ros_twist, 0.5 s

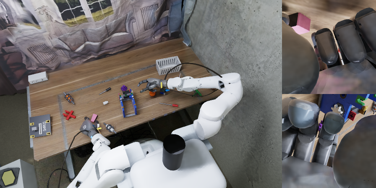R 520 -95 133, -18 86 -47, -83 12 54, 95, tips -64 -112 231, -66 -225 230, -8 -128 156, 13 -124 144, 20 -139 139. L 463 301 17, 46 -23 -86, 56 82 8, 46, tips -58 145 227, -57 201 227, -16 144 139, 0 148 130, 17 150 127. Camera -195 170 1238, 52 -19 -83, -34 -94 0

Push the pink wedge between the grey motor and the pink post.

right_twist: {linear: {x: 0.000, y: 0.000, z: 0.000}, angular: {x: 0.00, y: 0.00, z: 0.00}}
right_gripper: {position: 0.095}
right_thumb: {thumb_x: 0.000, thumb_y: 0.000, thumb_z: 0.000}
right_index: {index_x: 0.000, index_y: 0.000, index_z: 0.000}
right_middle: {middle_x: 0.000, middle_y: 0.000, middle_z: 0.000}
right_ring: {ring_x: 0.000, ring_y: 0.000, ring_z: 0.000}
right_little: {little_x: 0.000, little_y: 0.000, little_z: 0.000}
left_twist: {linear: {x: 0.004, y: -0.003, z: -0.007}, angular: {x: 0.00, y: 0.00, z: 0.00}}
left_gripper: {position: 0.044}
left_thumb: {thumb_x: 0.000, thumb_y: 0.000, thumb_z: 0.000}
left_index: {index_x: 0.000, index_y: 0.000, index_z: 0.000}
left_middle: {middle_x: 0.000, middle_y: 0.000, middle_z: 0.000}
left_ring: {ring_x: 0.000, ring_y: 0.000, ring_z: 0.000}
left_little: {little_x: 0.000, little_y: 0.000, little_z: 0.000}
